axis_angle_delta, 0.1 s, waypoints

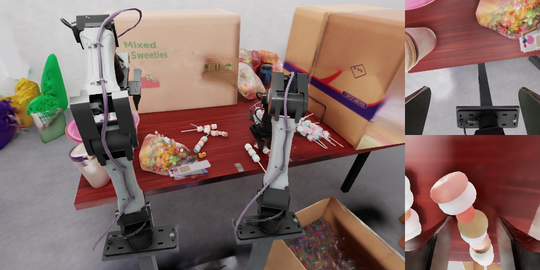R 359 -310 16, 16 4 -99, 19 -98 -1, 43. L 272 232 309, 47 0 -89, -2 -100 -1, 87. Camera -377 59 637, 81 -10 -58, -12 -99 0

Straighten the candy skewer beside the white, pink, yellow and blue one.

right position: -0.2 0.0 0.0; rotation: 0.22 0.56 0.80 0.5; gripper: 4.4
left position: 0.0 0.0 0.0
